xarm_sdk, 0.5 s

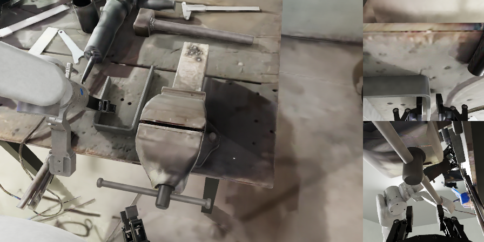R 179 -67 83, 87 46 20, 0 39 -92, 34. L 422 92 19, 45 3 -89, -6 100 1, 20. Camera 63 -188 626, 51 12 -85, 20 -98 -2
right.set_servo_cartesian([178.8, -66.6, 83.1, -78.0, 19.5, -57.9])
right.set_gripper_position(412)
left.set_servo_cartesian([421.6, 92.4, 19.0, 179.6, 26.8, -176.7])
left.set_gripper_position(239)

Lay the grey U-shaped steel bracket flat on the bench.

right.set_servo_cartesian([178.6, -66.8, 82.9, -78.0, 19.6, -57.9])
right.set_gripper_position(421)
left.set_servo_cartesian([416.8, 91.1, 60.0, 180.0, 26.8, -176.6])
left.set_gripper_position(366)
